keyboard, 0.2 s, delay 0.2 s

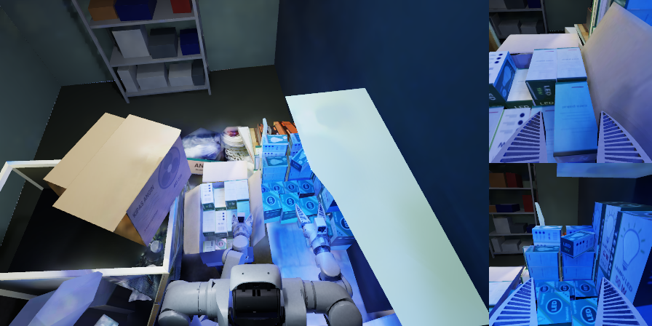R 267 1147 505, -5 34 94, 100 0 5, 98. L -46 1398 561, 0 67 74, 100 0 0, 84. Camera 1524, -2 84 55, 100 3 0

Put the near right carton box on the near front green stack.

L> f5 s1 x1
